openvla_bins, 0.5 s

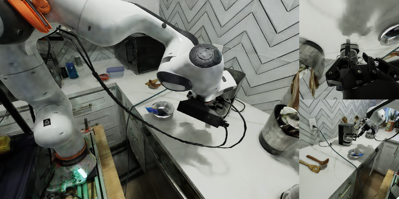R 245 38 587, 35 41 84, -79 -36 50, 54. Camera 516, -2 -82 -58

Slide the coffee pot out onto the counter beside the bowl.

139 132 120 135 126 118 156
